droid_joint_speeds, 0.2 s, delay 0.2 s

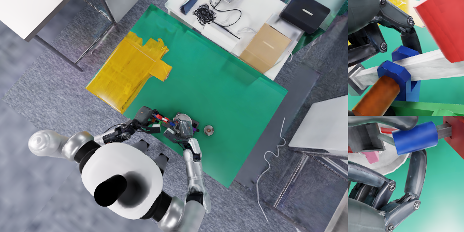R joints -25 -17 49 -83 20 11 1, 353 -20 140, -14 70 -71, 96 28 9, 17, tips 69 131 57, 54 125 141, 33 96 74, 11 104 76, -12 113 68. L joints 8 -2 -27 -99 -63 2 23, 331 90 113, 38 -44 -81, -92 -7 -39, 32, tips 48 -126 90, 3 -137 149, -10 -96 73, -31 -98 75, -50 -97 68. Camera 291 -68 1117, 11 7 -99, 59 -80 1

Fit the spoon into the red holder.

[0.00, 0.01, 0.00, 0.00, 0.00, 0.00, 0.01, 0.93, 0.000, 0.000, 0.000, 0.000, 0.000, 0.000, 0.000, 0.000, 0.000, 0.000, 0.000, 0.000, 0.000, 0.000, 0.000, 0.00, 0.00, 0.00, 0.00, 0.00, 0.00, 0.00, 0.83, 0.000, 0.000, 0.000, 0.000, 0.000, 0.000, 0.000, 0.000, 0.000, 0.000, 0.000, 0.000, 0.000, 0.000, 0.000]
